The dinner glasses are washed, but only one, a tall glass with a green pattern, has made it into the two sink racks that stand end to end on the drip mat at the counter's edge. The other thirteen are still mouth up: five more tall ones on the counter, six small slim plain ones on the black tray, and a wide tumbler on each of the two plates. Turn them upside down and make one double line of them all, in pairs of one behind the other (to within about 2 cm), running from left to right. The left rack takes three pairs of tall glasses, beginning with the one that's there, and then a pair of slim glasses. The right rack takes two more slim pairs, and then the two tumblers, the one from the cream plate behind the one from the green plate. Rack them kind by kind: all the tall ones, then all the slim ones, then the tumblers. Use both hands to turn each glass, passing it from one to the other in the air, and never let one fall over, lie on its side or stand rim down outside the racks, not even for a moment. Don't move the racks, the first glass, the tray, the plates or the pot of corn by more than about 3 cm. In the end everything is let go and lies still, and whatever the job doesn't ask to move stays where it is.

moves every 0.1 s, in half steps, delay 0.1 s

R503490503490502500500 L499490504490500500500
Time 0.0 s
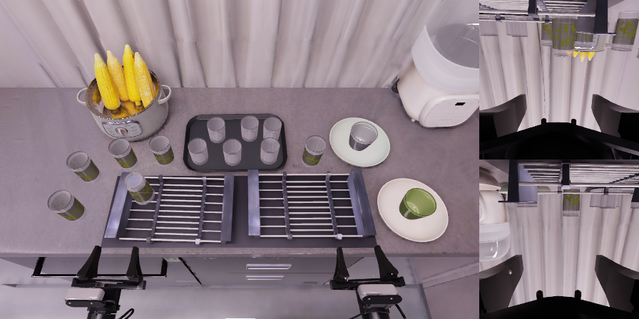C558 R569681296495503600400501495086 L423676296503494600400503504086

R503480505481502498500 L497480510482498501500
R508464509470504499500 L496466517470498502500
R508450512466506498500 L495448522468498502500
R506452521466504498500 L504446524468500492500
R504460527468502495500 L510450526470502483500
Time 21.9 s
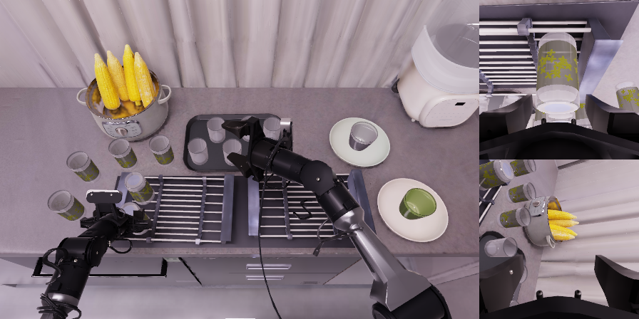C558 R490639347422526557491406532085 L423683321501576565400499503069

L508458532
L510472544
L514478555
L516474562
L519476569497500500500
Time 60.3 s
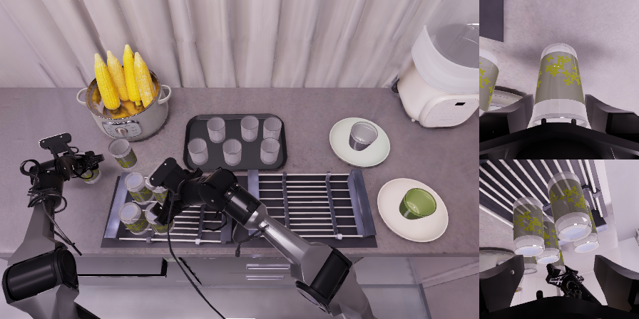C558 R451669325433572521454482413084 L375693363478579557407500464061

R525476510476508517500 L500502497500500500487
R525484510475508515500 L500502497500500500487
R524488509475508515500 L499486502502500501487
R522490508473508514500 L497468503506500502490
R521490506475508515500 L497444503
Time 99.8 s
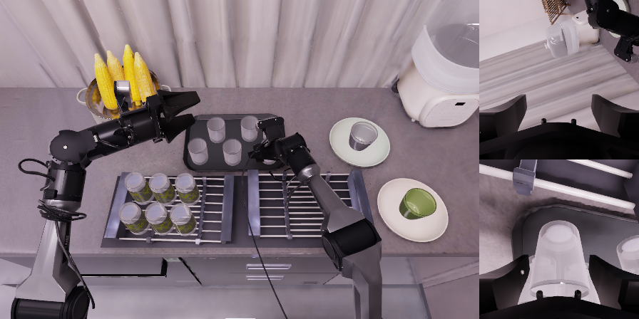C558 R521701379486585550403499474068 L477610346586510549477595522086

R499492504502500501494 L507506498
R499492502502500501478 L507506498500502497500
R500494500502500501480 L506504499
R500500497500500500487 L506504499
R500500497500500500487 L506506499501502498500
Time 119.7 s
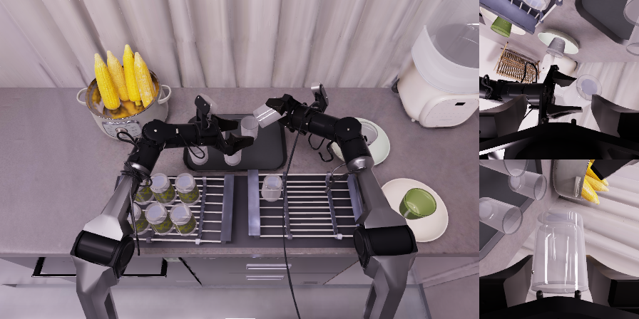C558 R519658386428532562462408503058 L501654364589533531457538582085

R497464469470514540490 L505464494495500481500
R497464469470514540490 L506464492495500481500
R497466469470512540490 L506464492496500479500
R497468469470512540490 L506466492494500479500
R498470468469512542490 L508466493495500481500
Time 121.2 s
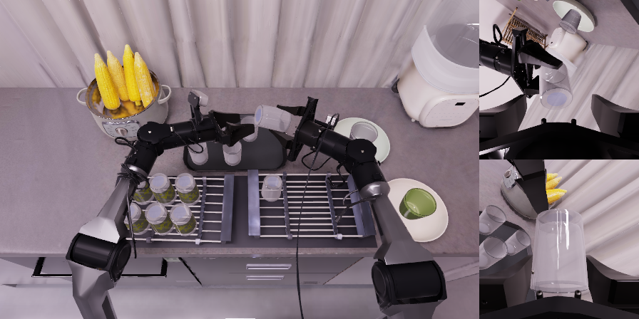C558 R520648370428522566531425558058 L502644365592516535462552577085

R495490481481502523490 L514472483497506485500
R494492488486500517490 L513476484497506487500
R495496493493498512490 L513480484499506489500
R494498498497498507490 L511482486499506492500
R494498498 L511482486499506492500
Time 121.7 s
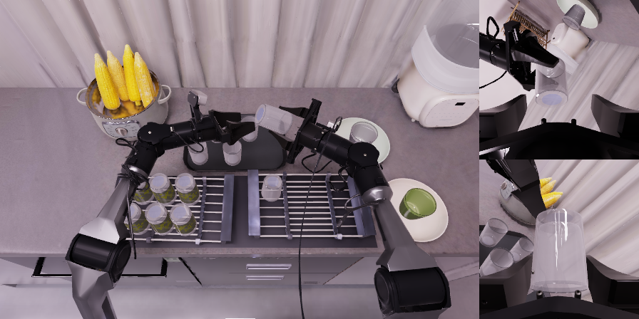C558 R520646369428521566538432563058 L502643365593514535464554576085

R494498498 L513482484499506492500
R493498497 L509486486501506493500
R493500497 L506490489501504496500
R495500496 L503496493
R495502496 L502500494
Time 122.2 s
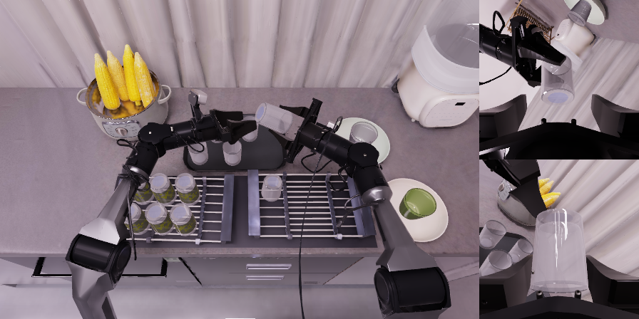C558 R520646369428519567540433563058 L504641364594510534466555576085

R497502497 L501502496
hold
hold
hold
hold
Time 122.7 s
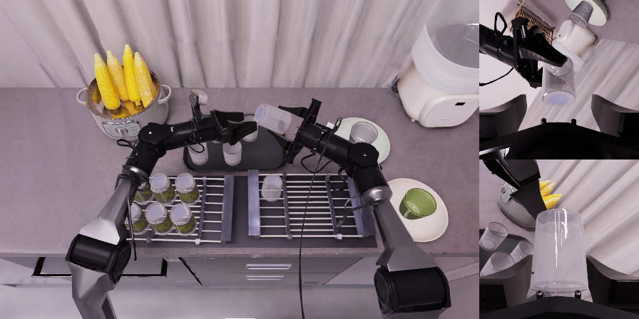C558 R520646368427519566540433563058 L504641363594510533467555577085

hold
L527500511
L556498520
L568502527
L564510532
L544514531497494500500
L531514528497494500500
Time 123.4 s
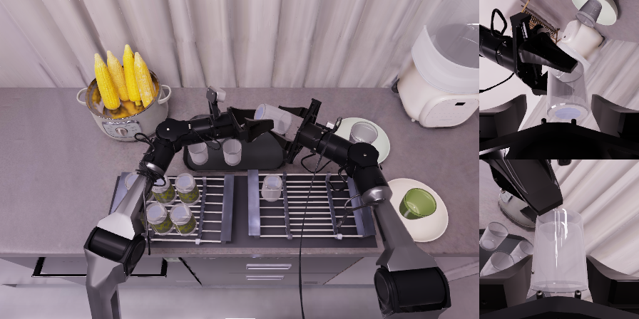C558 R520646368427519566539433563058 L516641365595510530470555578085

L515506523500494500500
L506500518500494500500
L499498514500494500500
L497496513503492500500
L497496513503494500484
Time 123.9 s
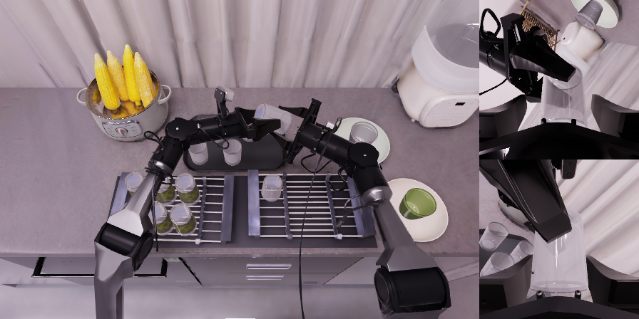C558 R520646368427519566539433563058 L518642366595510529470556577085

L497496513502494501484
L497496510502494501491
L497498507
L499500504
hold
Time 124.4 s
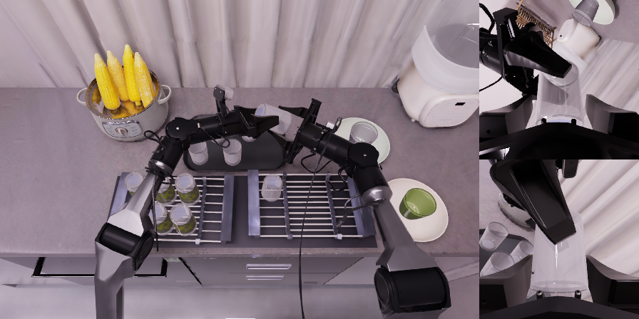C558 R520646368427519566539433563058 L518642368594510533467555577070

L501500498500500500471
L500500497500500500471
L498500499500500500483
L500500497500500500486
L500498497500502500486
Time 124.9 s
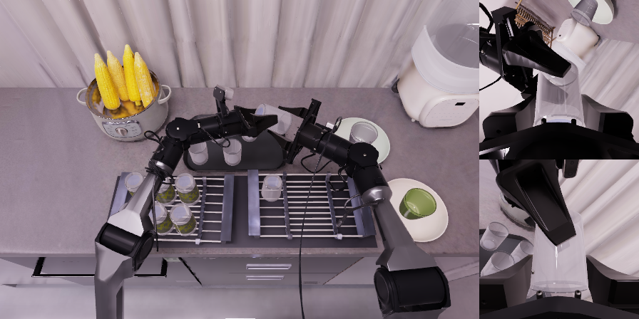C558 R519646368427519566539433563058 L518642368594510533467555577056

L500498497500502500486
R502506501500500497526
R503514503498500496526
R504512501498500496518 L500490497501500498490
R504512501 L498478496502500494490
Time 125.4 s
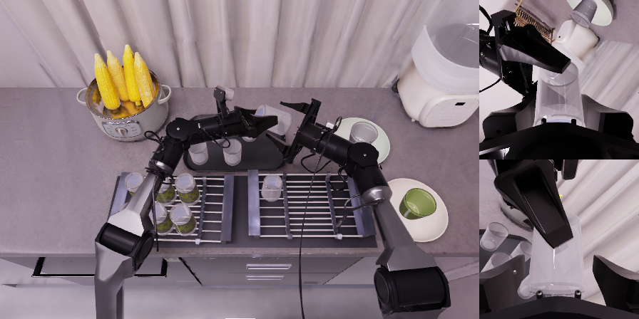C558 R520646368427519566539433563082 L518643368594511532467555577056

R516512490 L497476497502500494490
R529510477 L497478497
R548506459 L495478493504500498490
R560502445497500497500 L492480491504500501490
R548504454 L492480491
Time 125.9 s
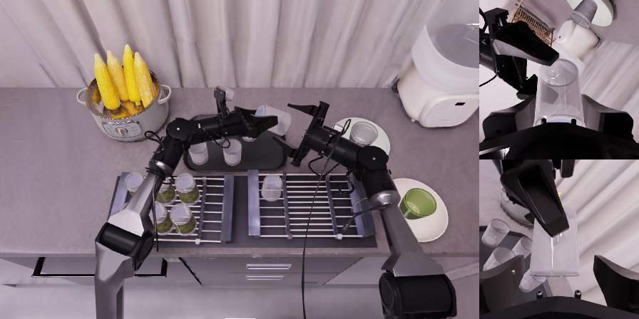C558 R527644364428519567540433563082 L518643368594511532467555577056

R542514470502496491500 L490482487508502506490
R542524483505494484500 L488482483510502510490
R542534498512492476500 L488486480511502514490
R539538509515490471500 L489484478511502514490
R530538520521488468500 L495488475513502516490
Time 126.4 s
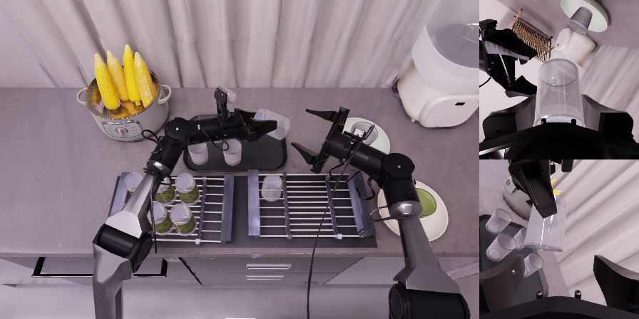C558 R536644360428521566531425558082 L517644365594518530465548580056

R523540532523488465500 L499492473512502517490
R515542538526488465500 L508498471512504517490
R510542542526490465500 L514502470510504519490
R503540544527490463500 L518506468510504519490
R499538546527490463500 L518506468510504519490
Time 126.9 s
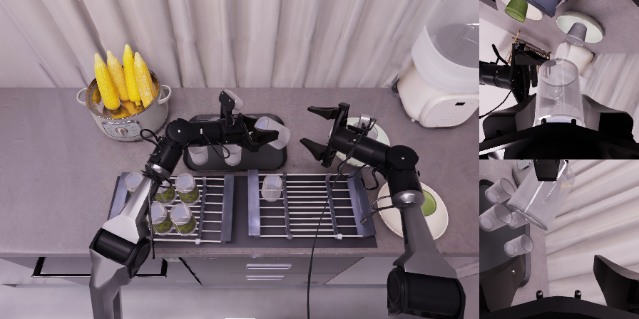C558 R539648366428525565508410543082 L519647358591530527463538585056

R492536545530490463500 L515506469510504519490
R489536545530490463500 L515506469510504519490
R488536544530490463500 L514508470510502519490
R486536543530490463500 L514508470510502519490
R484536541530490463500 L513508472510502519490
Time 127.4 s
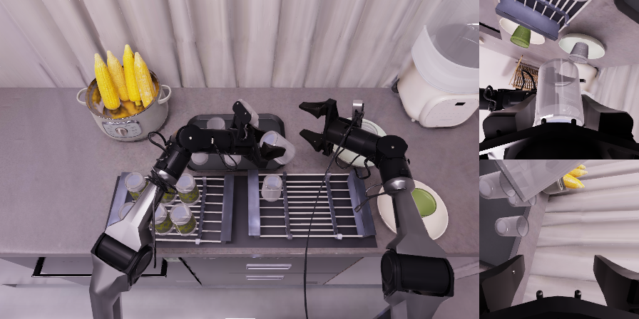C558 R537653374428528564482404521082 L522652350587543522464527589056

R486536540530490463500 L510508472510502519490
R484534539530490463500 L508508471510502519490
R484534536531488461500 L507508472510502519490
R482532535531486461500 L506510471510502519490
R482532532533486462500 L504510470510500519490
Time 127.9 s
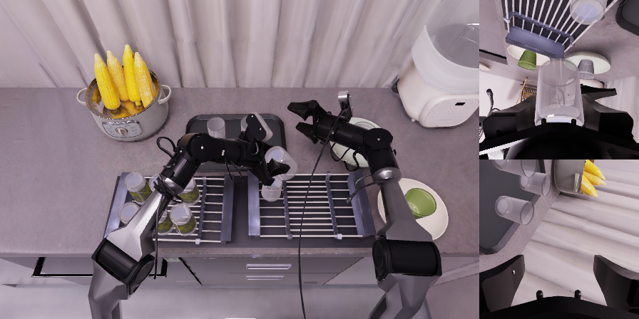C558 R533659381428531562458409497082 L524656341581556518467518593056

R480532530532486464500 L501512470512500520490
R479532529532486464500 L500514472511500522490
R479532526530486463500 L499516473511500522490
R479532526531486461500 L499520473511500522490
R478532524531486461500 L496526476511500522490
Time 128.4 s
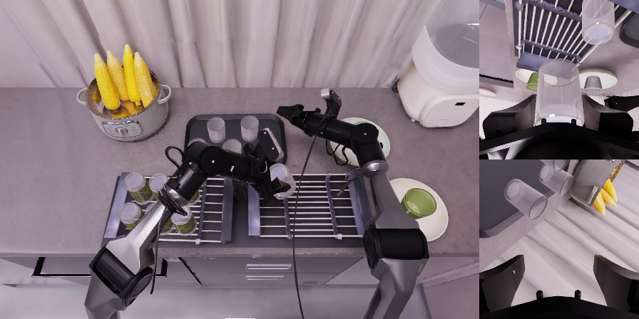C558 R529665386428535560440425472082 L524660331571568515470510595056

R477532522533486462500 L496532479511500522490
R475532521533484462500 L495542483510500523490
R475532521533484462500 L496552489511500524490
R474530520532486464500 L496566499510500523490
R472530519532486464500 L497580507510500523490
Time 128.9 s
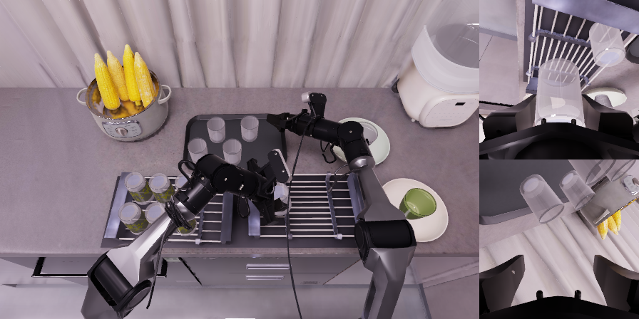C558 R524673390428540557431448450082 L522670322559580512475504597056

R480520515523492475500 L499560517510498516490
R483516512520494478500 L503562528511496512490
R486514511520494478500 L505572535511496512490
R484514513522494476500 L507586536510498513490
R488508511518496481500 L505572535510498510490
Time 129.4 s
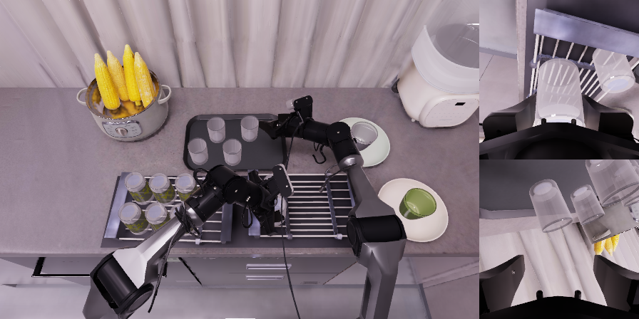C558 R519679392429543556430467437082 L522683321551585511476502597056

R487510510518496481500 L503562531511498506490
R486510511519496480500 L503552528510498503490
R486510511519496480500 L504548527512498502490
R487508510518496481500 L504544527510498500490
R492502507513500487500 L504532524510498500490
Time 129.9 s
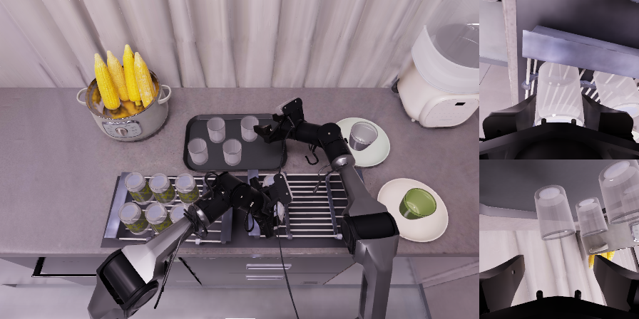C558 R515683393431545556431481430082 L521693322548587511476501597056

R494500508514500489500 L505524519508498499490
R494500508514500489500 L503520518507498501490
R492504509514500486500 L505518517506498499490
R491506508513500487500 L503518515
R491504508513500487500 L503520515
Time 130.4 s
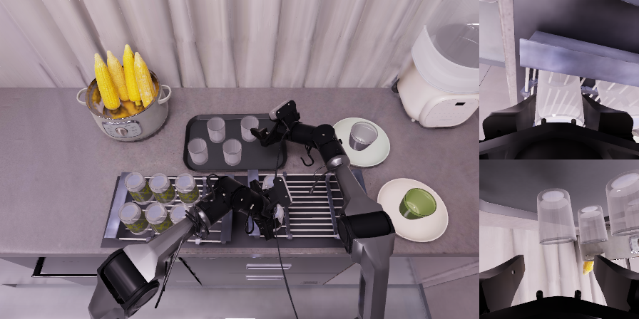C558 R513686394432546557433491427082 L522696322549587510476502597056

R492502509514498486500 L503522515506498499490
R497496507512500489500 L503516518507498501490
R499492507509502492500 L503510518507498501490
R503488505507504495500 L502508520507498501490
R503486505508504496500 L502510520507498501490
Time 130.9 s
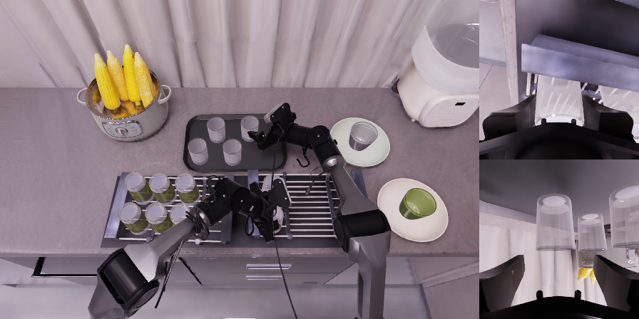C558 R512688394432547556435497424082 L521697321549587510476503597056

R503486505505504497500 L502510520507498501490
R503486505505506497500 L502510520507498501490
R503488503504504498500 L502508517507498501490
R502488501 L500504513506500502490
R501488498 L498502509
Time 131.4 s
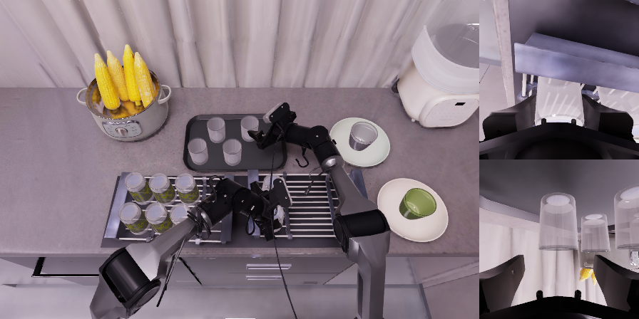C558 R512687395434547558434499425082 L522698323549586512476501597056

R501490498 L499500504
R501496498
hold
hold
hold
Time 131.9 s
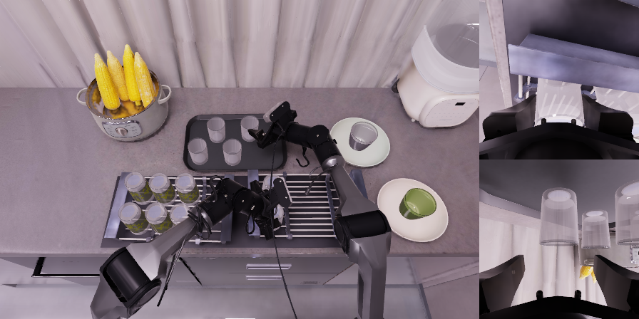C558 R512686395434547559434500425082 L522699324549587513476499597056

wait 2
R485520516 L498500499500500500516
R468540530 L498500499500500500516
R466542532 L500500500500500500512
R466552532 L498500499
R466550532
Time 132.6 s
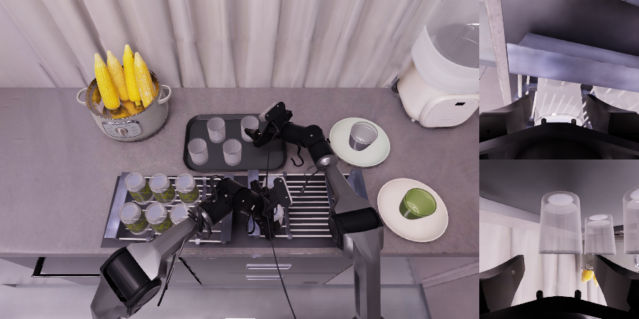C558 R507692398434547558434500425082 L522698324549586513476499597070

R473542530 L497492497
R481536526 L493482497
R489522517 L488462496
R496508512 L481446492
R499498507502502501495 L477438500497496497500
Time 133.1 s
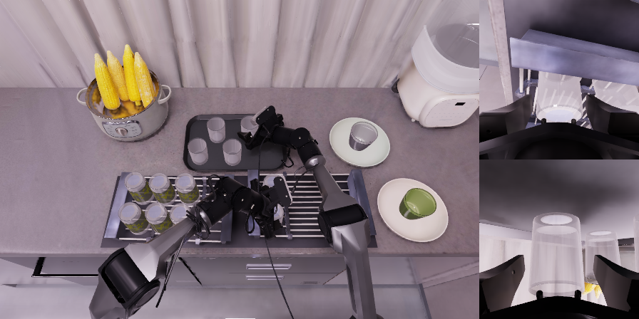C558 R504700402434548558434499425082 L522694323549586513477499597070

R501494506504502501495 L475438508495494493500
R501494506503502500492 L478444518495492491500
R499494504503502500494 L480446525493490487500
R499496502502500501492 L483448527494488482500
R499496502502500501494 L483450527494488479500
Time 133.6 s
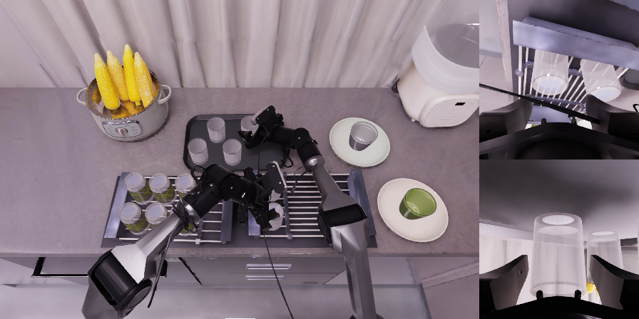C558 R504699402434547559433500426072 L518682327554583515473500596070

R500498503502500501492 L485450529492488478514
R502498501502500501494 L486450530493488477514
R502498501500500500478 L486452530495488478508
R502500501500500500480 L486454527496488476500
R500500500500500500486 L487452528496488476500
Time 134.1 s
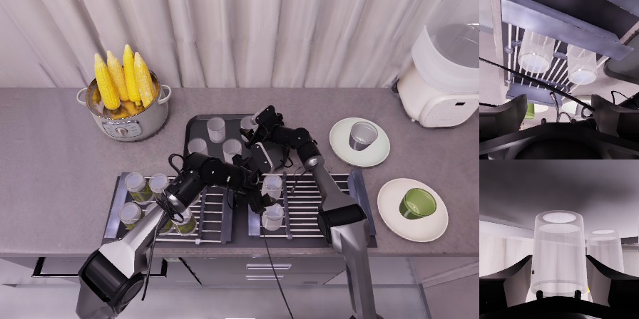C558 R503699403434546559433500426058 L514673334563575519464507593084

R500500500500500500486 L489452530497488475500
R502484501502500501486 L487454528496488476500
R502466501503502503490 L487452528499488476500
R502440501 L485452524499488476500
R502416501 L487452523499490476500
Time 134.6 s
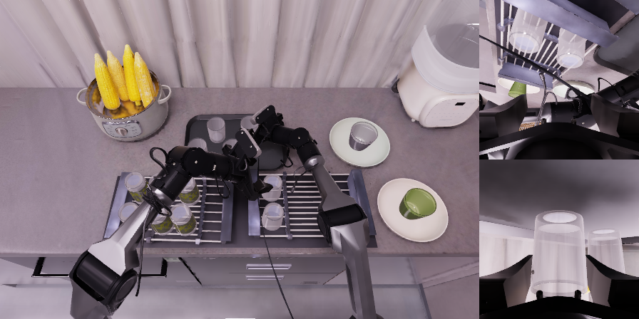C558 R504698403434547559433500426058 L511665340571567524457513590084

R502400494498506512490 L486456520496490476500
R503400487492510519490 L486460517495490478500
R504406483486516527490 L486462514495490478500
R504400480484518533490 L486462514495490478500
R505396475480520538490 L486464511495492478500
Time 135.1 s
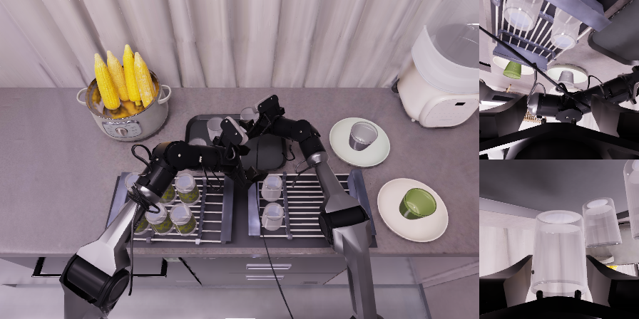C558 R503684401433545560429485432058 L507657343576558529453518587084

R504402473478520539490 L487466510495492478500
R505410468476522540490 L488468508495492478500
R505414468474522541490 L488468508495492478500
R506414467476522542490 L488468506495494478500
R508414468478522544490 L488468506494494479500
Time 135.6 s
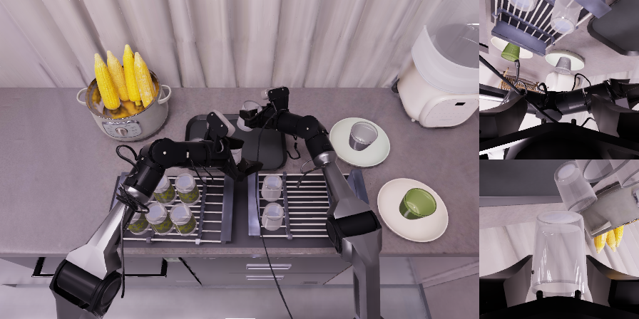C558 R504672396432541561427459446058 L504651345580550532451524584084

R509416466478524544490 L489468504494494479500
R511420465476524542490 L492470504494494479500
R513424464476524542490 L492470504492496478500
R513428464476522542490 L493470502492496478500
R515432463474522541490 L493470502492496478500
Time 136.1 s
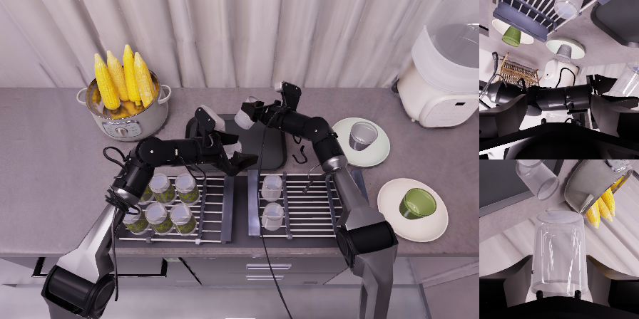C558 R505658387432535564436430469058 L501644346584542535451530582084

R517436463474522541490 L494470501492496478500
R519440461474522541490 L497470500493498477500
R520444462474522541490 L497470500493498477500
R522448464474522541490 L497470500492498478500
R522452464474522541490 L497470500492498478500
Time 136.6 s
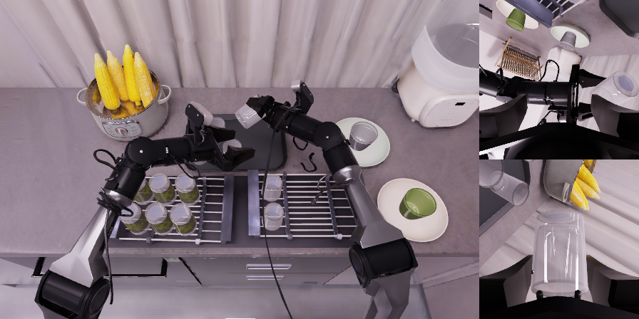C558 R507647378432531567454412493058 L500638345587533537452536580084

R525454463474522541490 L498470499492500478500
R523458465474522541490 L500470497492500478500
R525462466473522543490 L501470498492500478500
R525464466473520543490 L503470497492500478500
R525468466473520540490 L503470497492500478500
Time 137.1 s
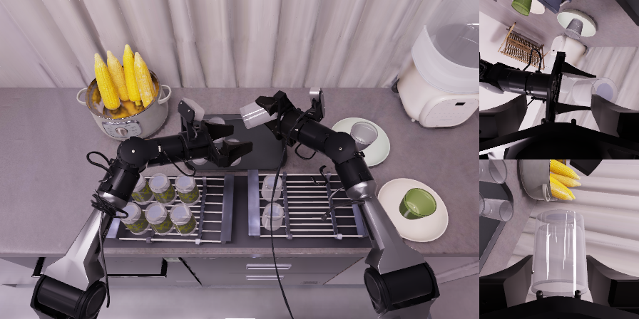C558 R511638368433525570479403516058 L499632345589525538455541579084

R524472468473520540490 L504472495492502478500
R525474469473520540490 L505472497492502478500
R527480470474518538490 L505472497493502477500
R525484472474518538490 L508472496493502477500
R527486473474518538490 L508470496492504478500
